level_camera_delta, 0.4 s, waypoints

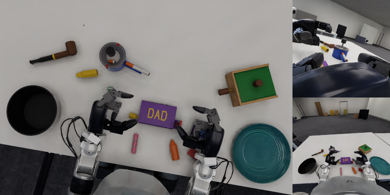R 113 648 9, -81 -13 58, 59 -30 75, 59, tips -22 46 120, -24 120 120, -53 46 56. L -38 633 32, 99 -7 11, -13 -39 91, 60, tips 12 50 125, 17 126 124, 51 52 62. Camera 751, 0 99 10, 100 0 0

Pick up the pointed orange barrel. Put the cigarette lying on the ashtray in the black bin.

R496492488511473474482t501507500i502494500 L505480525500501540472t496513499i497488499
